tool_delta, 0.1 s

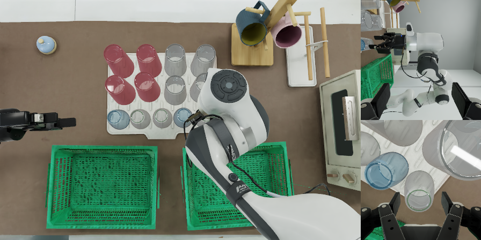R 97 781 112, -1 100 1, 82 0 57, 70. L -251 546 59, 100 0 9, 0 -100 0, 87. Camera 879, 2 99 11, 100 -2 0

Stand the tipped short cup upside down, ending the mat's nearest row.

R475505446500499500517 L500500500500500500501
